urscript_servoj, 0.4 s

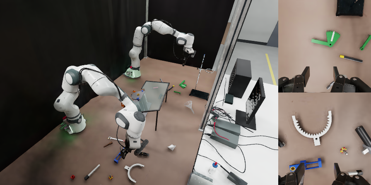R joints 19 25 -27 -103 0 116 -1, 592 -620 169, -20 -16 -97, -11 -98 18, 62. L joints 9 12 -1 -104 2 113 6, 597 636 281, -5 2 -100, 4 -100 -2, 51. Camera 954 -1103 1122, -39 70 -60, 88 48 0
servoj([0.3351, 0.4448, -0.4661, -1.7995, 0.0028, 2.0255, -0.0170]) # right
rq_move(76) # right
servoj([0.1591, 0.2040, -0.0147, -1.8086, 0.0381, 1.9731, 0.0979]) # left
rq_move(107) # left

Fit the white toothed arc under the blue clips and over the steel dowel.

servoj([0.1784, 0.6201, -0.4352, -1.6025, 0.1910, 2.0040, -0.0594]) # right
rq_move(77) # right
rq_move(109) # left
